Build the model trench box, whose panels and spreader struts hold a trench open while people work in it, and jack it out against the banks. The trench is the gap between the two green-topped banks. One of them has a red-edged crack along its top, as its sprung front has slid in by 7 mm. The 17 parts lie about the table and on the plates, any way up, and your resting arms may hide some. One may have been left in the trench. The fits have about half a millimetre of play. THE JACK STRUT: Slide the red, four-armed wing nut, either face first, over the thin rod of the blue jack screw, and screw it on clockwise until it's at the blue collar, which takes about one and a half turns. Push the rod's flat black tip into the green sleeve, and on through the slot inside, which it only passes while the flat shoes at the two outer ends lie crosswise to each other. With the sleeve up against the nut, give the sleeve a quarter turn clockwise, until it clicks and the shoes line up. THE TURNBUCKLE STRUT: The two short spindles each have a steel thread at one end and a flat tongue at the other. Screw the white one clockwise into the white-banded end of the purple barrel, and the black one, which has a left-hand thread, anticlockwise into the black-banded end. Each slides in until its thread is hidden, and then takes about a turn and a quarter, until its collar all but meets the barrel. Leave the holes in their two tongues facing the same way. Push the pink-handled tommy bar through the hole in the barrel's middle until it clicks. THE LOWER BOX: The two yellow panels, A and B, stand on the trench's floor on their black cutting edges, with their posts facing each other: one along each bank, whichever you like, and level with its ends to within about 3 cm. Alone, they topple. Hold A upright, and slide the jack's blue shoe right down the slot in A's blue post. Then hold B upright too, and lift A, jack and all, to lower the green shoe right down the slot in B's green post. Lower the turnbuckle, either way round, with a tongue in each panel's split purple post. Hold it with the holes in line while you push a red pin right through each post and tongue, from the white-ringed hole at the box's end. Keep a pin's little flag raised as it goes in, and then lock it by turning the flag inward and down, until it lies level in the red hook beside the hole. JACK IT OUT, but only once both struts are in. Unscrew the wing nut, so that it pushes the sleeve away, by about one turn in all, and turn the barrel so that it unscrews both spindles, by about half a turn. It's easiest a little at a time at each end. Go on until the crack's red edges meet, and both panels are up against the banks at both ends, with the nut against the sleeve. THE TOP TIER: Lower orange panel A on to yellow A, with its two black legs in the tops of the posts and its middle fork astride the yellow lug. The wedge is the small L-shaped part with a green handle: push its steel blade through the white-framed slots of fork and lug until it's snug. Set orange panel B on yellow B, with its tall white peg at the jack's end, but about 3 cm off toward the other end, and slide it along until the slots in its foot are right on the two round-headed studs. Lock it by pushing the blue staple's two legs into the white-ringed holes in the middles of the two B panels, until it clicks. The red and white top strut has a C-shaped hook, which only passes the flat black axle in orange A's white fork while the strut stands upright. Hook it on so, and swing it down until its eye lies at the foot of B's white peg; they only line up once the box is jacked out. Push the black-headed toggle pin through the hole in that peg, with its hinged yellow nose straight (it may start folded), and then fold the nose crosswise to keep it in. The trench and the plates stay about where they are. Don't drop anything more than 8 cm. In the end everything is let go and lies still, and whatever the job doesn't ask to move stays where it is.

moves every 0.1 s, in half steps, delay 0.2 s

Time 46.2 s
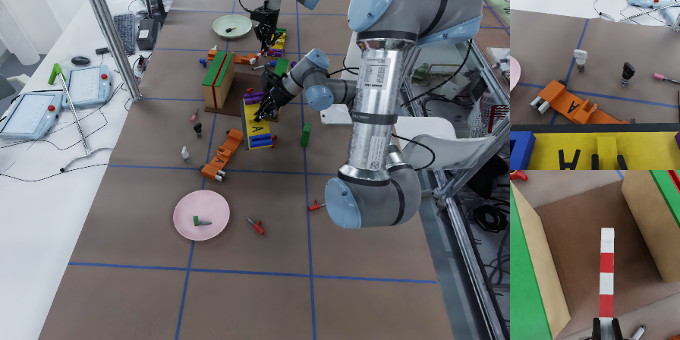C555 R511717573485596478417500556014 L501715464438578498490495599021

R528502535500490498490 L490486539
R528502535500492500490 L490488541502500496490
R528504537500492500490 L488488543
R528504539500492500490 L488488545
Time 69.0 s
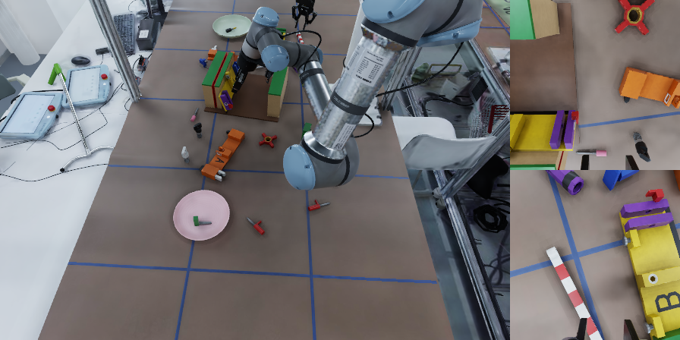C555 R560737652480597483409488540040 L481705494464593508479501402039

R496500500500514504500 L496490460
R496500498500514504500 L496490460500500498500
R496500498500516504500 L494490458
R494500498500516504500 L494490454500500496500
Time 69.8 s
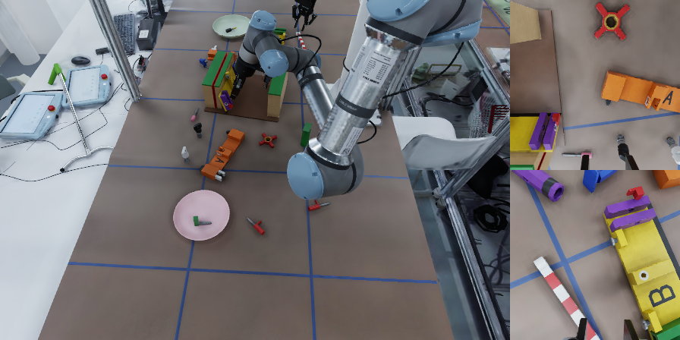C555 R559737652475596485415486551040 L480703484466594508479501402039

R496500500500514504500 L494492462500500498500
R496500500498514504500 L494492460
R496500498498514504500 L494492456500502496500
R494500498498516506500 L494490454
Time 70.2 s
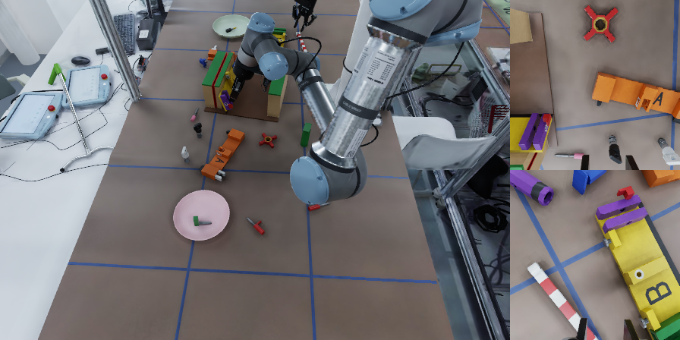C555 R558737651472595487419484556040 L480702479467594507480501402039

R494500498498516506500 L494490452
R494500498498518506500 L494490452500500496500
R494500498498518506500 L494490452
R496500498500514504500 L496492462
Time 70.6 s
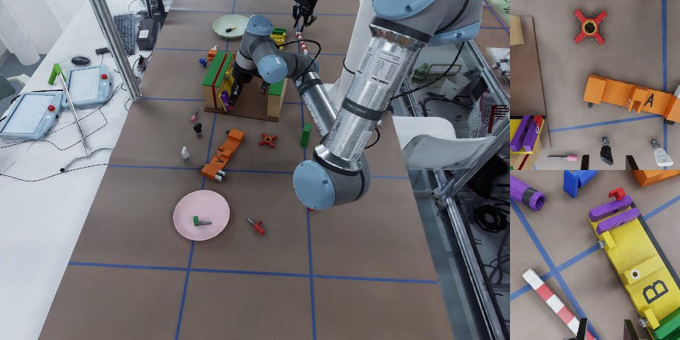C555 R557737651469594488424483562040 L479701473469595507479501402039

R496500498500514504500 L496490462
R496500498500514504500 L496490460500500498500
R494500498498514506500 L494490458
R494500498498516506500 L494490454498500496500
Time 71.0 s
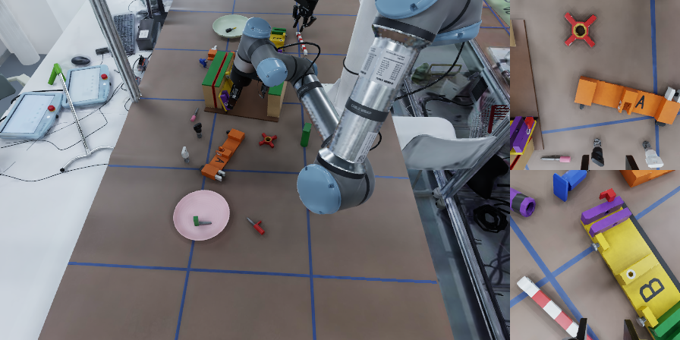C555 R557737651466594490428482567040 L479701468470595507479501402039

R494500496496516506500 L494490452
R494500496496516506500 L494490452
R494500496498516506500 L494490450500500496500
R496500498498514504500 L496492460
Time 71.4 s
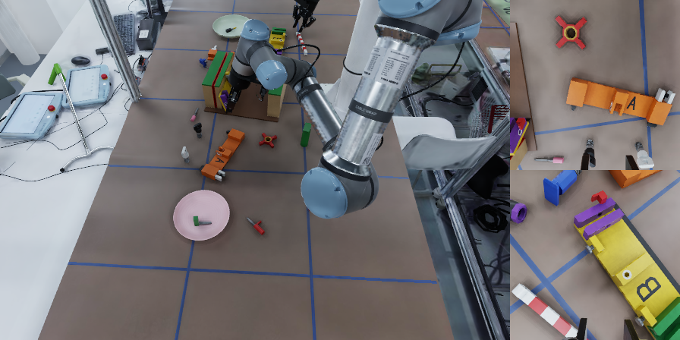C555 R556737650464593491433481572040 L478700463471596506479500402039

R494500498498516506500 L496490462500502496500
R494502496496518506500 L496490462
R492502494496520508500 L496488460500500496500
R492502492494522508500 L496488458500500494500
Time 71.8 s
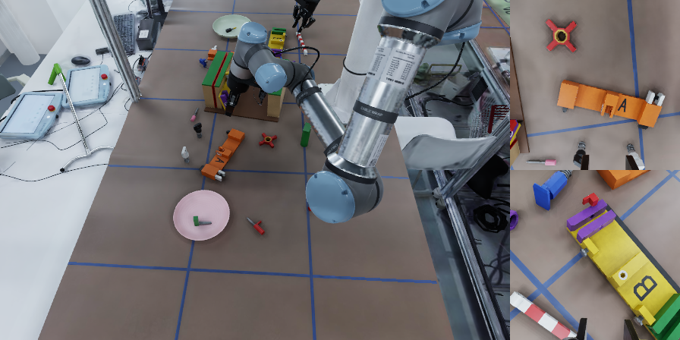C555 R555737650461592493438480576040 L478699457473596506479500402039

R492502492494520508500 L496488460
R494502494496518506500 L496490466
R490502492492526510500 L497492476
R486504491491536514500 L497494486
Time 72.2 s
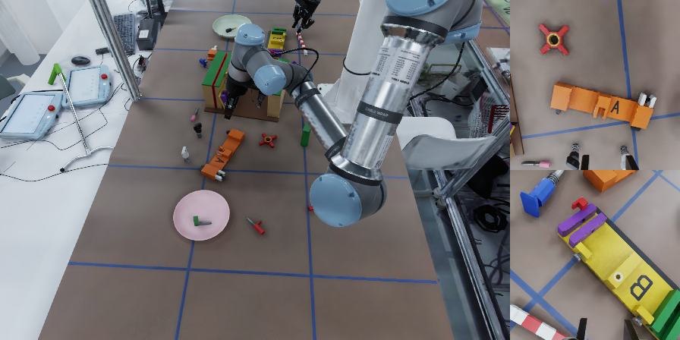C555 R554737650457590495446479581040 L477698453475597506479500402039

R481506489487544519500 L498496492
R481506487485548521500 L498496496
R483506489487540519500
R483504489487538519500
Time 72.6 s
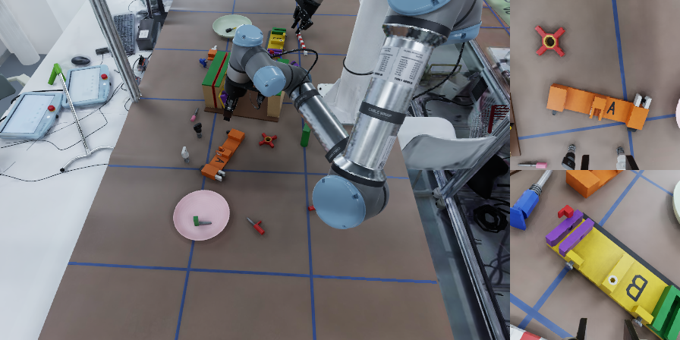C555 R553738649452588498458480589040 L477697450476597506479501402039

R485504489487534519500
R486506491487534519500
R490504492489526515500
R490504492489524513500
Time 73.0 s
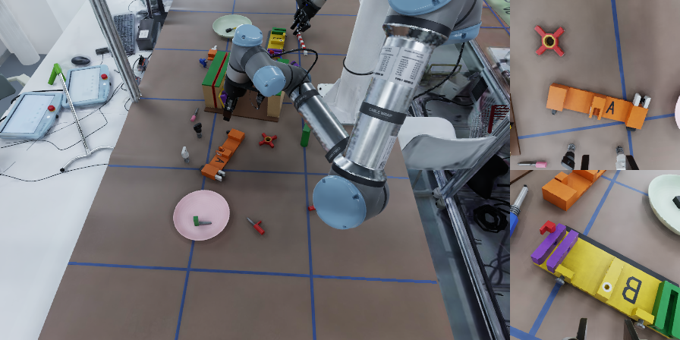C555 R551738648445584502476482595040 L477697450476597506479501402039

R490504494491524512500
R490504494491522512500
R490506494491522512500
R492504494490520510500
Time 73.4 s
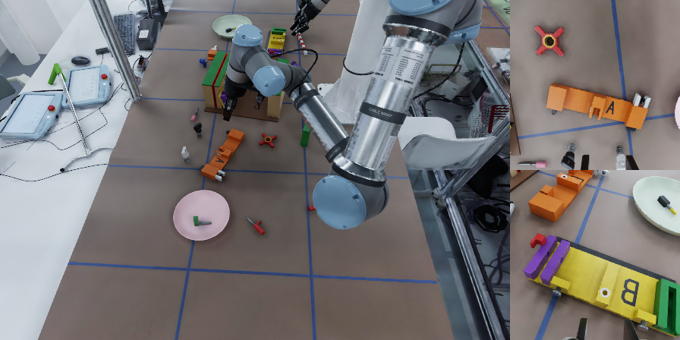C555 R549739647441580504487486598040 L477697450476597506479501402039

R494504494490518510500
R494504496492516510500
R494506498492516510500
R494506498492516510500
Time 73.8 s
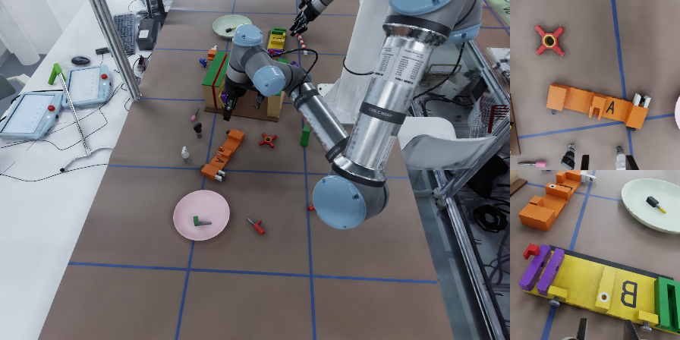C555 R548739647437578506496489599040 L477697450475597506479501402039

R494506498492516510500
R494506498492516510500
R494506498492514508500
R494506498492514508500
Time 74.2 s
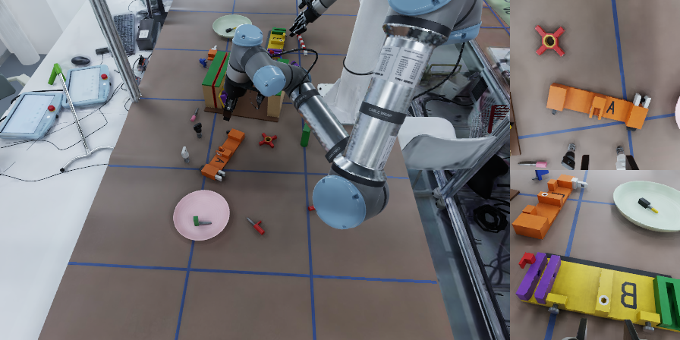C555 R547739646435575508503492600040 L477697450476597506479501402039

R494506498492514508500
R494506500492514508500
R494506500492514510500
R496504500492510508500
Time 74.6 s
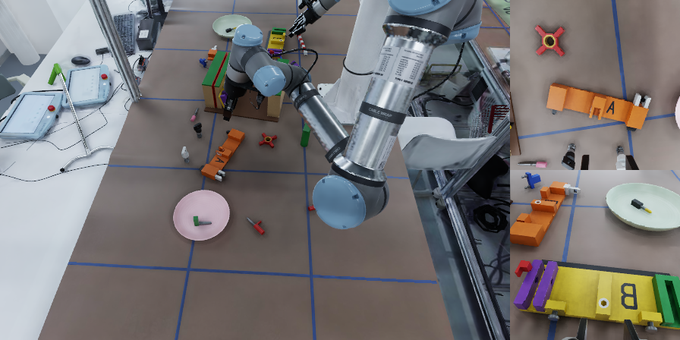C555 R546740646432573510510496599040 L477697450476597506479501402039

R498504500494508506500
R498502500496504504500
hold
hold
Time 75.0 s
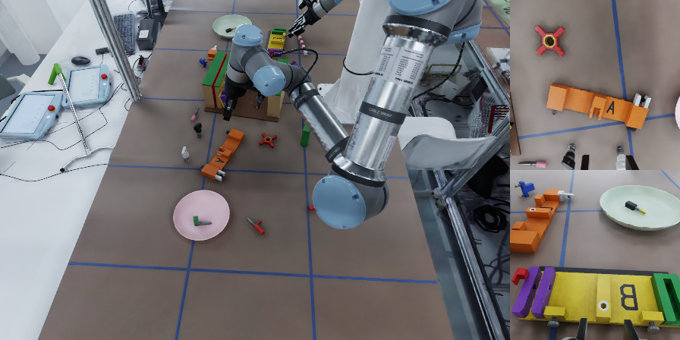C555 R546740646430571511515500599040 L477697450476597506479501402039

hold
hold
hold
hold
